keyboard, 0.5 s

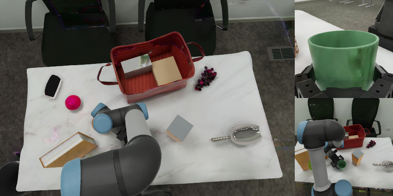R 0 1067 68, 75 36 -56, -60 2 -80, 78. Camera 1104, 1 96 28, 100 -1 0

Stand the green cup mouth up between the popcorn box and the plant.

> f3 x40
